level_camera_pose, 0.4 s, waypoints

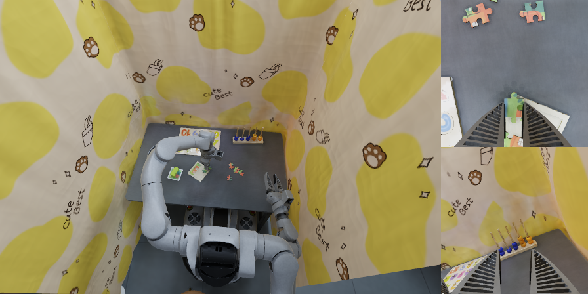R 310 1171 563, -8 17 98, 91 41 0, 47. L -54 1347 710, -1 100 0, -22 -1 -98, 26. Camera 1384, 2 84 54, 100 -2 0
R577793391492517598591541500047 L487837427499600500478499402026

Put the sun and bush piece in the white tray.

L476838430500600500446500416022
